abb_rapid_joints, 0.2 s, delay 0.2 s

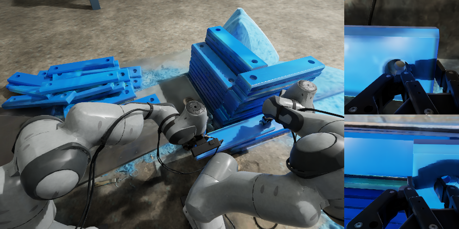R joints 35 -38 -98 -128 -46 135 -38, 259 -778 154, 18 -9 -98, -5 99 -10, 34. L joints -35 21 -35 -114 14 137 -81, 228 -318 146, 1 -11 -99, -7 99 -11, 35. Camera -129 -79 944, 59 -19 -78, -30 -95 0
T_ROB_R: MoveAbsJ [35.1,-38.4,-98.0,-127.9,-45.9,134.8,-37.5], vmax, fine, tool0;
T_ROB_R: g_MoveTo 33.5;
T_ROB_L: MoveAbsJ [-35.2,21.2,-35.4,-114.2,14.3,137.3,-80.7], vmax, fine, tool0;
T_ROB_L: g_MoveTo 35.2;

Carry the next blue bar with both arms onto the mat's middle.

T_ROB_R: MoveAbsJ [20.5,-36.7,-83.5,-139.3,-45.2,135.8,-34.1], vmax, fine, tool0;
T_ROB_R: g_MoveTo 0.3;
T_ROB_L: MoveAbsJ [-28.7,8.6,-38.6,-128.0,4.3,141.5,-73.1], vmax, fine, tool0;
T_ROB_L: g_MoveTo 0.0;
